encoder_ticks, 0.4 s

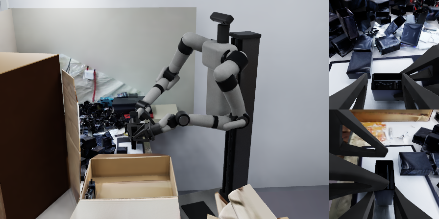R joints -18 35 -46 -88 21 -4 -33, 463 24 38, 29 88 -38, 95 -31 0, 23. L joints 31 10 -18 -132 -12 31 -8, 463 50 68, 88 -31 -37, -33 -94 0, 43. Camera 910 1701 831, -32 -88 -34, -94 34 0
1842,2441,1520,1048,2286,2003,1672,23,2405,2165,1845,549,1909,2401,1953,43

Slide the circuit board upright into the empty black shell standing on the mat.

1842,2441,1520,1048,2286,2003,1672,46,2408,2165,1841,540,1907,2408,1955,43
